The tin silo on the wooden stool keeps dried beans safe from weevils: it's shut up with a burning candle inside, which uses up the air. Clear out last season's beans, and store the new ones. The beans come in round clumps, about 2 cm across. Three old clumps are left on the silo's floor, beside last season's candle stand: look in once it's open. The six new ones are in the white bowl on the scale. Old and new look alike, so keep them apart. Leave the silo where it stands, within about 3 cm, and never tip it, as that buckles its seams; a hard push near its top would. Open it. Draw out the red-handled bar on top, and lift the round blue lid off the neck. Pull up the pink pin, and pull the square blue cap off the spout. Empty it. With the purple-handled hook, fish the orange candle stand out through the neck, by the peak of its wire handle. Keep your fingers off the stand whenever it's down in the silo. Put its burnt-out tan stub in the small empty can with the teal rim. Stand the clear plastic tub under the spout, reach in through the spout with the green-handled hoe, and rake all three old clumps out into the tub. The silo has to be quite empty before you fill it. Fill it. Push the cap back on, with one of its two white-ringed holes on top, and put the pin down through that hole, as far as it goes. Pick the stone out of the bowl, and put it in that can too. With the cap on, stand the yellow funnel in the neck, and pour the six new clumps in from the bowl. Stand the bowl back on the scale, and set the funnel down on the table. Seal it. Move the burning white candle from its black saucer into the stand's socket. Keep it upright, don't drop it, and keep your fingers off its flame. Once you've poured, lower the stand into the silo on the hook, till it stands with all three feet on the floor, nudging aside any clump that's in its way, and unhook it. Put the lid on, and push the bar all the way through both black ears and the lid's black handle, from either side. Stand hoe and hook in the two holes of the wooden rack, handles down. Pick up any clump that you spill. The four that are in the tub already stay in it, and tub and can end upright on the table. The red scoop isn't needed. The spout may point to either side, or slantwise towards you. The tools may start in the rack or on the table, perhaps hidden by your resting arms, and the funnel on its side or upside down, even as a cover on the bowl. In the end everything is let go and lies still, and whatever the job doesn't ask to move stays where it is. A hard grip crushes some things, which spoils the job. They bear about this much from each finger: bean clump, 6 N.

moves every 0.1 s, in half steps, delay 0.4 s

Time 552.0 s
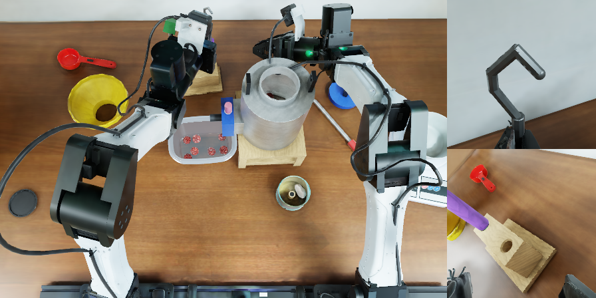C569 R520689391411534531546557568041 L494668389538512592592500461006

R493492505507492505500 L491536495492500503495
R493492505507492505500 L491536495492500503495
R493492505509492505500 L491536495492500503495
R494496503506494503500 L489534495492500503495
R496500501504496501500 L489534495492500503495
R496500503 L492528497492500503495
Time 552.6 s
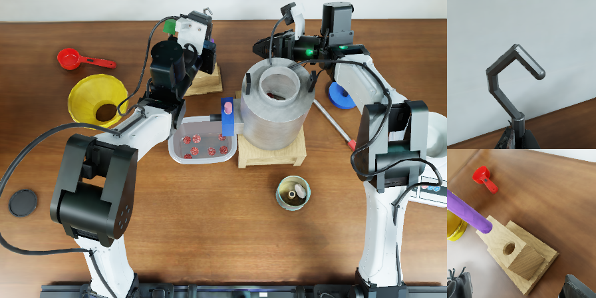C569 R520688391411533530545557569041 L494668389538512591592500461006

R496500503 L492524497494500503495
R496500503 L492524497
R499500504 L492524497494500503495
L492522497
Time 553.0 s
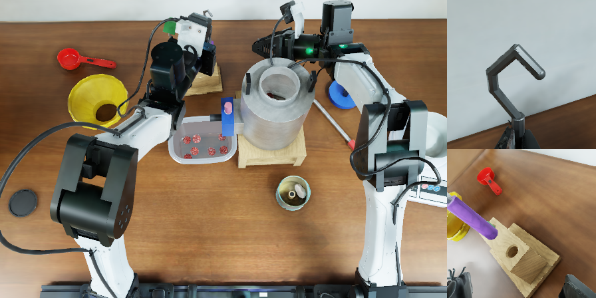C569 R520688391410532529543556570041 L493669389538513591592500461006

R499500504 L492522499
L492522499
L492522499
L492522499
L492522499
L494522497
R498496500 L497516496
L500510498
